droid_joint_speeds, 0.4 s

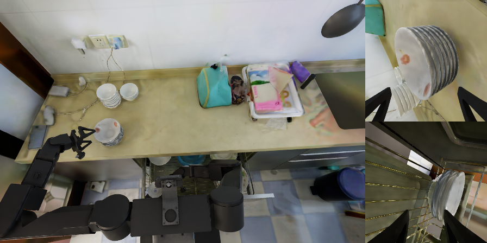R joints -33 21 96 -78 78 0 -35, 182 58 -272, -38 70 -61, -28 54 79, 45. L joints 67 -90 -71 98 -30 -19 51, 390 418 136, 46 -65 -61, -32 52 -80, 89. Camera -11 -49 1021, 46 -2 -89, -7 -100 -1

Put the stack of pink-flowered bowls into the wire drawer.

[0.01, 0.40, -0.06, -0.30, -0.11, -0.12, 0.02, 0.54, -0.08, 0.04, -0.08, -0.03, -0.01, 0.14, -0.09, 0.09]
